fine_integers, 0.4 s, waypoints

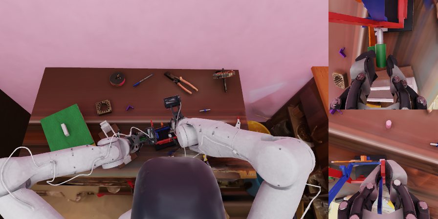R 495 -51 177, 59 20 -78, 30 -95 -1, 6. L 420 103 114, 47 -39 -79, -88 -25 -40, 18. Camera 78 14 1111, 45 -2 -90, -1 -100 1
49452,-5134,17678,-28321,-4240,-9889,616,41976,10274,11441,-22641,19139,-10186,1761

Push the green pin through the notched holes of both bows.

49447,-5110,17712,-28307,-4229,-9895,0,42222,9385,11367,-22647,19111,-10173,0
